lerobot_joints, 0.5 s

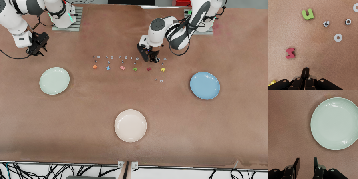R joints 6 -23 -7 -160 -5 139 -59, 361 -530 174, 0 1 -100, 88 -47 0, 32. L joints -26 20 -21 -135 17 152 0, 327 144 45, 1 0 -100, -89 -46 -1, 4. Camera 870 25 1033, -31 0 -95, -2 100 1
{"right_j1.pos": 6.1, "right_j2.pos": -23.2, "right_j3.pos": -7.2, "right_j4.pos": -160.5, "right_j5.pos": -4.5, "right_j6.pos": 138.6, "right_j7.pos": -59.4, "right_grip.pos": 36, "left_j1.pos": -25.7, "left_j2.pos": 19.7, "left_j3.pos": -21.5, "left_j4.pos": -135.4, "left_j5.pos": 17.3, "left_j6.pos": 151.6, "left_j7.pos": -0.1, "left_grip.pos": 4}

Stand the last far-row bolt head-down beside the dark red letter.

{"right_j1.pos": 6.1, "right_j2.pos": -23.2, "right_j3.pos": -7.2, "right_j4.pos": -160.5, "right_j5.pos": -4.5, "right_j6.pos": 138.6, "right_j7.pos": -59.4, "right_grip.pos": 36, "left_j1.pos": -27.1, "left_j2.pos": 23.8, "left_j3.pos": -19.8, "left_j4.pos": -133.1, "left_j5.pos": 19.4, "left_j6.pos": 153.2, "left_j7.pos": -1.6, "left_grip.pos": 0}
